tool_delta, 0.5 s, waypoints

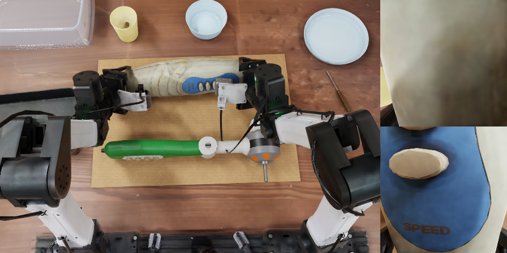R 127 854 420, -28 58 77, -1 -80 60, 80. L -175 866 412, 34 54 77, 1 81 -58, 65. Camera 917, -1 95 31, 100 1 0

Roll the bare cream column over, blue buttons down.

R510503500522497502516 L498505496500500497459
